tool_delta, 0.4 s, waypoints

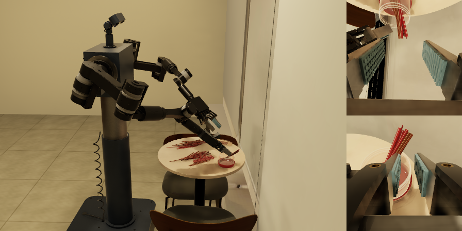R 283 797 1631, 74 64 21, 28 0 -96, 18. L 232 707 1751, 61 59 -54, 66 0 75, 51. Camera 891, 0 34 94, 100 0 0

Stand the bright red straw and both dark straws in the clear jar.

R519519417500500500532 L505509472500500499509
